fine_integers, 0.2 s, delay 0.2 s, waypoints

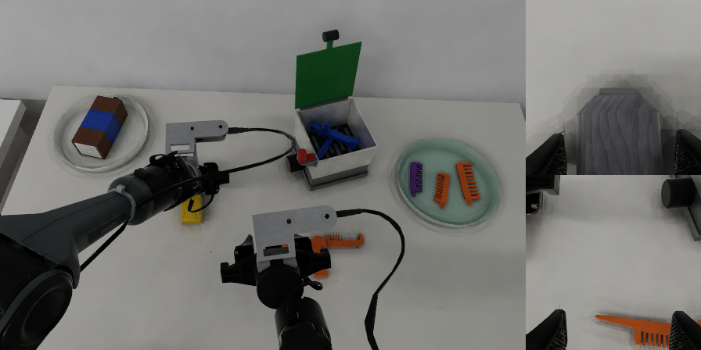R 315 36 103, 74 13 -66, 20 -98 3, 57. L 458 191 19, 49 8 -87, 15 -99 0, 59. Camera 89 31 688, 50 4 -86, 7 -100 0
31508,3633,10339,-27978,-3084,-12683,5703,45768,19056,1899,-29915,-2251,-7886,5929

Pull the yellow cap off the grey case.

31110,8565,10762,-27448,-2178,-13379,5794,46244,19421,2343,-31024,-2496,-2974,6050
